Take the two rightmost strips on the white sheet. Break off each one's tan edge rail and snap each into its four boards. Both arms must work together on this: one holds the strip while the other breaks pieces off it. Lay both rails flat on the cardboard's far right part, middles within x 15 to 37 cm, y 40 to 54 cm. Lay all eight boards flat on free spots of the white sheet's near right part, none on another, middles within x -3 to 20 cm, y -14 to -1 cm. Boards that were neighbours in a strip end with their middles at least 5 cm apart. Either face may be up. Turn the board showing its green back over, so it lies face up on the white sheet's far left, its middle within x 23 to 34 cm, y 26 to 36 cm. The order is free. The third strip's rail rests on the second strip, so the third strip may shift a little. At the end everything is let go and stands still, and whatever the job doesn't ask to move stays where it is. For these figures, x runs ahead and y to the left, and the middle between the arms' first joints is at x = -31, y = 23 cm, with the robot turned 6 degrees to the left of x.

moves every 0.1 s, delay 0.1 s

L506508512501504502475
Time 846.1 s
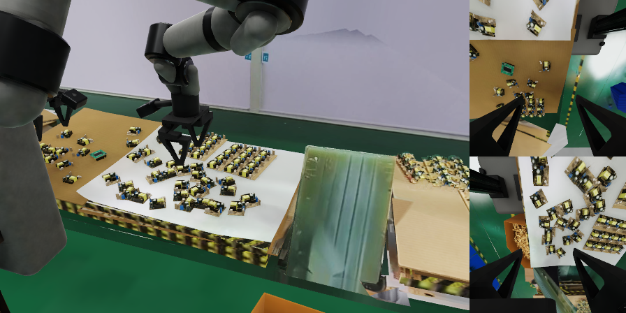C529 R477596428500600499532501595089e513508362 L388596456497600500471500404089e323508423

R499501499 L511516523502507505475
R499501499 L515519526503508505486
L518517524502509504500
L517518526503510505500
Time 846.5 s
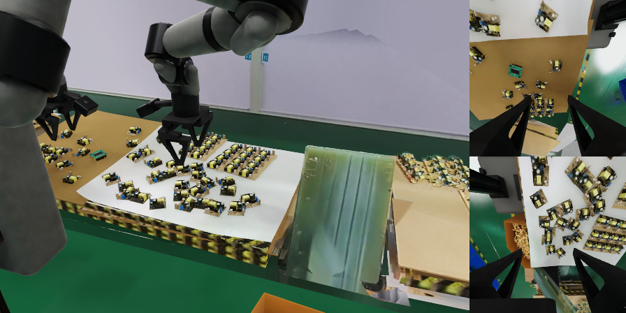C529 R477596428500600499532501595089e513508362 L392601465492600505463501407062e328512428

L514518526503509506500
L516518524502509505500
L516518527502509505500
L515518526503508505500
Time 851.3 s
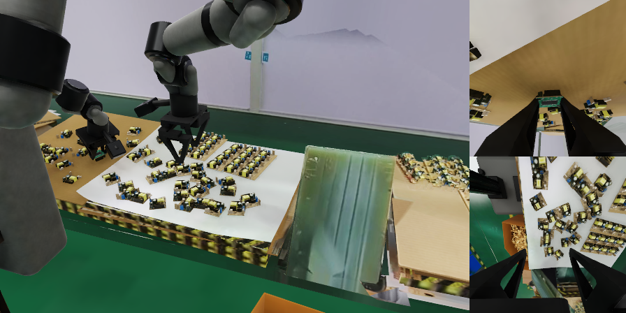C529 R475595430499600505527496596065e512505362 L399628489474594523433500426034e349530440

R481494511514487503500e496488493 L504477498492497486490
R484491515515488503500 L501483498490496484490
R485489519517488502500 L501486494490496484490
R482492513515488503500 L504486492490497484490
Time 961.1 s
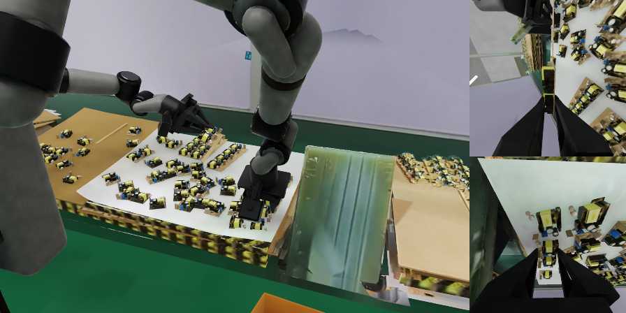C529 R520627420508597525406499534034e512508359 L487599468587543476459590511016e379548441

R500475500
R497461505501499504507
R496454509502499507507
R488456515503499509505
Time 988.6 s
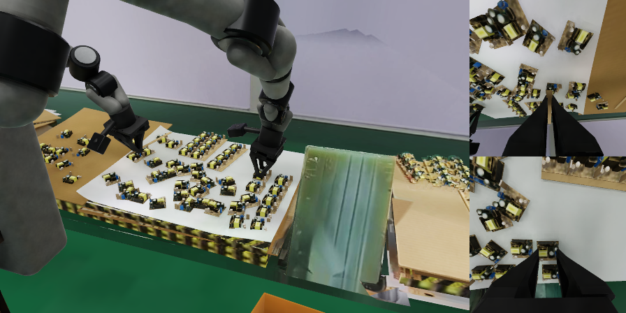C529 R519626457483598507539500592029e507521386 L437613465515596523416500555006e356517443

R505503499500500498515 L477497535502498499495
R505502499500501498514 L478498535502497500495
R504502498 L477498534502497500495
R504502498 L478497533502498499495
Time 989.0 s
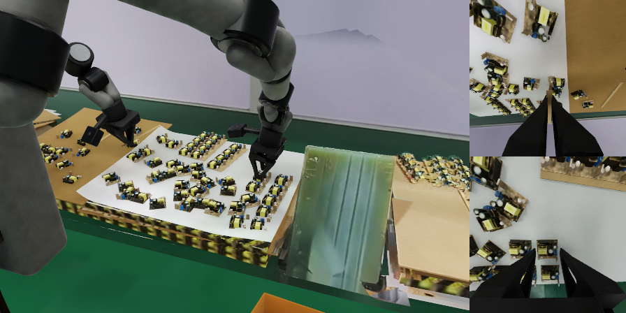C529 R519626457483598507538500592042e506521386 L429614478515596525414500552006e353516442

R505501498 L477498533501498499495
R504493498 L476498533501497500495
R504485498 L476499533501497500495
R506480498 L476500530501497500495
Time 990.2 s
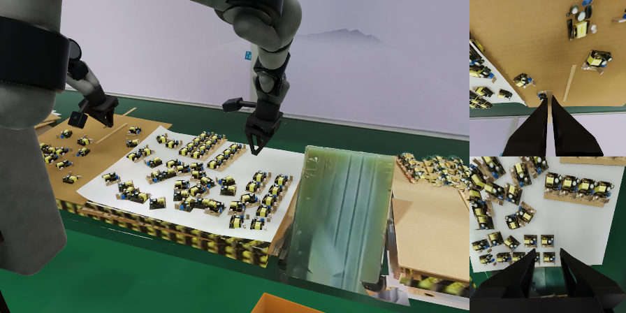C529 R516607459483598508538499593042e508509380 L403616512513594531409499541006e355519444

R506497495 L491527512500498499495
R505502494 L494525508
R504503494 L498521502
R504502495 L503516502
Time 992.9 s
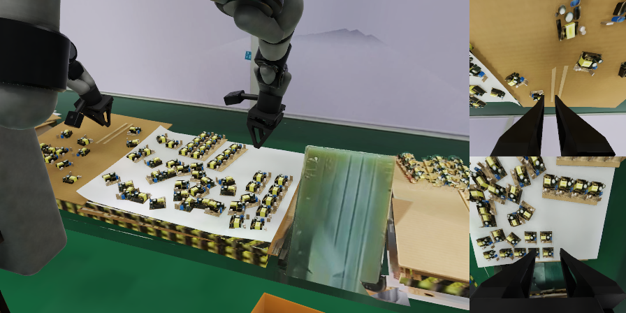C529 R518604458484598508539499592042e508507379 L400615513513594531408500539018e354518443

L498492498
L499492498
L498492499
L498495499
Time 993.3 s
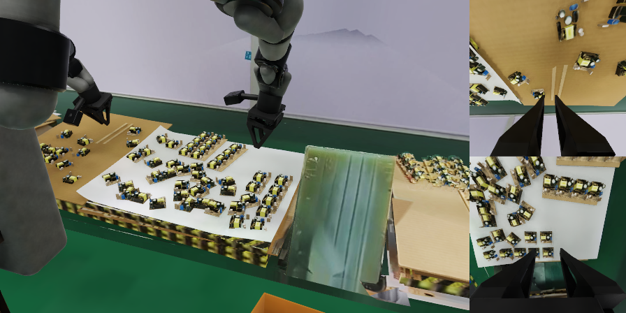C529 R518604458484598508539499592042e508507379 L400613512513594531408500539018e352517443

L498497499
L499498499
L499498499
L499498500
L499497500
L498497500
L498497500
L499498500
L499498500
L499498500
L499498500
L499498500
L499498500
hold
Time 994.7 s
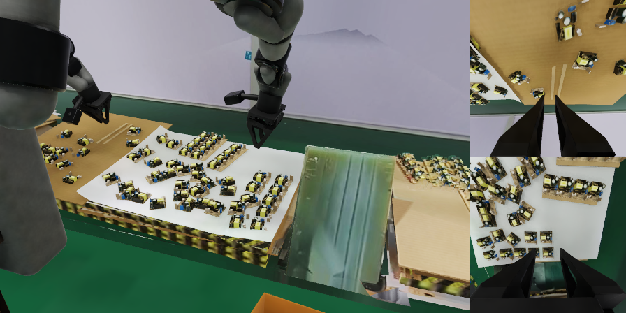C529 R518604458484598508539499592042e508507379 L400612512513594531408500539018e352516442

hold
hold
hold
hold
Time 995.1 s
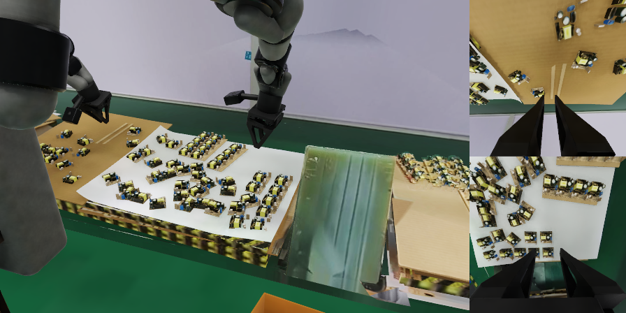C529 R518604458484598508539499592042e508507379 L400612512513594531408500539018e352516442

hold
hold
hold
hold
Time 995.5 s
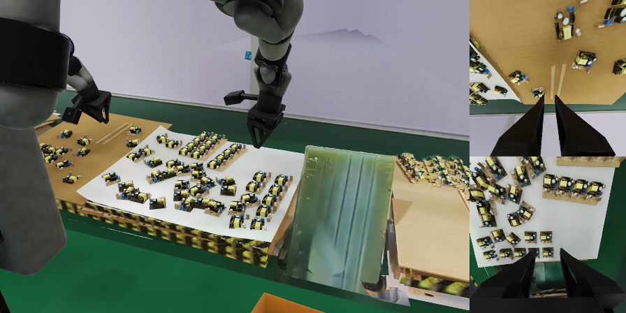C529 R518604458484598508539499592042e508507379 L400612512513594531408500539018e352516442

hold
hold
hold
hold
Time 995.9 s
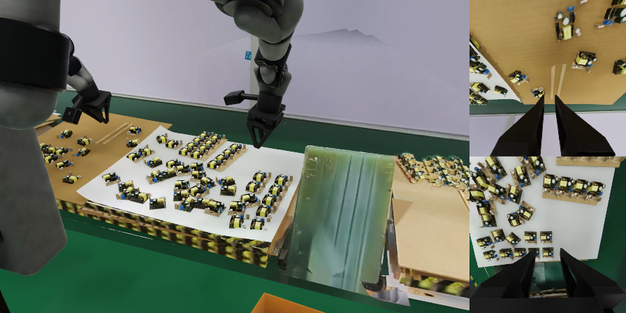C529 R518604458484598508539499592042e508507379 L400612512513594531408500539018e352516442

done
